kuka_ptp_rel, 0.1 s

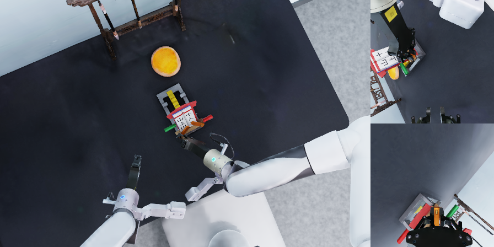R joints 70 28 -113 -106 -32 45 26, 427 37 66, 66 41 -63, 27 65 71, 11. L joints -93 69 127 -126 10 31 -22, 391 195 109, 57 -27 -78, -66 42 -62, 21. Camera 332 64 1274, 11 -4 -99, -34 -94 0

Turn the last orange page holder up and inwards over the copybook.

R: PTP_REL {A1 2.38, A2 -1.39, A3 -1.72, A4 0.23, A5 -0.93, A6 -1.39, A7 2.64}
R: GRIP(0.0)
L: GRIP(20.9)
